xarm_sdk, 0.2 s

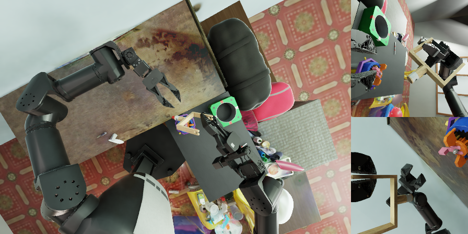R 448 58 270, 12 98 -16, -66 20 72, 7. L 412 167 187, -9 -97 -22, -100 9 -2, 31. Camera 416 173 819, -8 -7 -99, 66 -75 0
right.set_servo_cartesian([447.8, 57.6, 269.8, 102.5, 42.4, -178.5])
right.set_gripper_position(65)
left.set_servo_cartesian([411.6, 167.1, 187.3, -174.5, -77.0, -100.7])
left.set_gripper_position(288)

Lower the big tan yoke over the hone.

right.set_servo_cartesian([449.0, 50.5, 266.7, 99.9, 38.7, -182.2])
right.set_gripper_position(0)
left.set_servo_cartesian([409.8, 161.8, 193.4, -169.9, -79.0, -103.7])
left.set_gripper_position(306)
